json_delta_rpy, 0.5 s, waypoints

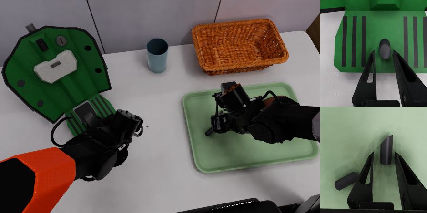R 304 -192 21, 47 1 -88, 3 -100 0, 26. L 347 200 56, 74 41 -53, 48 -88 -2, 22. Camera 69 47 674, 43 -7 -90, -16 -99 0

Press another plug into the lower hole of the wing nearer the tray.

{"right": {"position": {"x": 1.7, "y": -1.2, "z": -2.2}, "rotation": {"roll": -0.1, "pitch": 0.0, "yaw": -0.2}, "grip": 0.03}, "left": {"position": {"x": 6.3, "y": 0.2, "z": -1.4}, "rotation": {"roll": -0.8, "pitch": -0.2, "yaw": -0.2}, "grip": 0.00}}
